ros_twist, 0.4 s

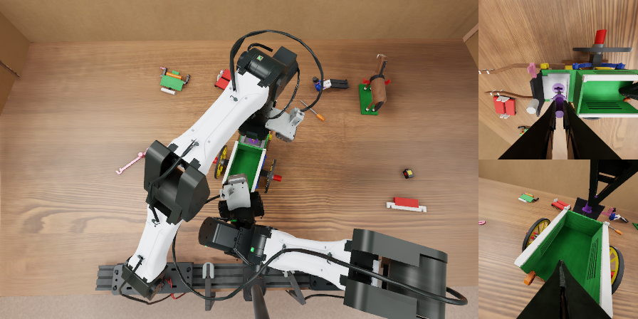R 230 25 99, 90 5 -44, 12 -98 14, 0. L 355 -18 145, -1 1 -100, -95 30 1, 12. Camera 59 26 791, 32 0 -95, -2 -100 0

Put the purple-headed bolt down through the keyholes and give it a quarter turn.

right_twist: {linear: {x: 0.000, y: -0.001, z: -0.001}, angular: {x: -0.01, y: 0.00, z: 0.00}}
right_gripper: {position: 0.000}
left_twist: {linear: {x: 0.002, y: 0.001, z: -0.002}, angular: {x: -0.03, y: 0.00, z: 0.00}}
left_gripper: {position: 0.000}
